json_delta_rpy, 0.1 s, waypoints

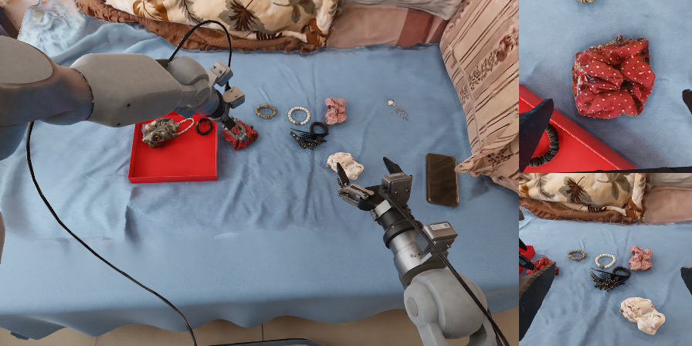R 417 -222 254, 95 12 -29, 12 -99 0, 100. L 638 40 59, 23 -29 -93, -77 -64 1, 100. Camera 104 29 820, 46 -6 -89, -5 -100 4

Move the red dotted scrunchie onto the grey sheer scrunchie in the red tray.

{"left": {"position": {"x": 9.7, "y": -9.6, "z": -32.9}, "rotation": {"roll": -0.2, "pitch": 0.0, "yaw": 0.1}}}
